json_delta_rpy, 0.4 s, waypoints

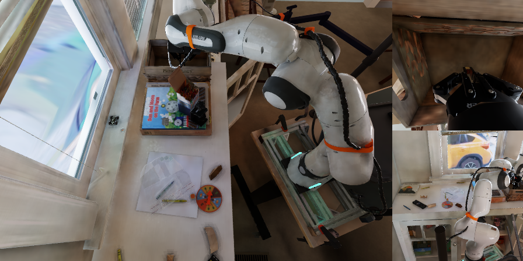R 379 -654 40, 9 -4 -100, 93 -36 9, 16. Camera 555 57 744, -15 -42 -89, -94 33 0

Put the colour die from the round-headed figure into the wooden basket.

{"arm": {"position": {"x": 9.3, "y": -12.4, "z": -14.3}, "rotation": {"roll": -0.2, "pitch": -2.4, "yaw": 0.5}, "grip": 0.00}}
